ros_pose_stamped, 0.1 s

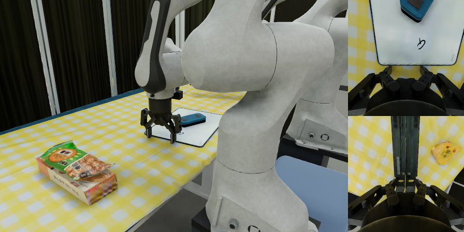R 424 -499 78, -1 1 -100, 53 -85 -1, 58. L 373 106 7, 0 0 -100, -97 -26 0, 85. Camera -184 667 412, 61 -69 -38, -75 -66 0
right_pose: {position: {x: 0.4239, y: -0.4993, z: 0.0781}, orientation: {x: -0.961, y: -0.276, z: 0.003, w: 0.004}}
right_gripper: {position: 0.0576}
left_pose: {position: {x: 0.3732, y: 0.1056, z: 0.0067}, orientation: {x: 0.793, y: -0.610, z: 0.001, w: 0.001}}
left_gripper: {position: 0.0849}

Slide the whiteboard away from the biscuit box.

right_gripper: {position: 0.0173}
left_pose: {position: {x: 0.3775, y: 0.0893, z: 0.0070}, orientation: {x: 0.790, y: -0.613, z: 0.001, w: 0.002}}
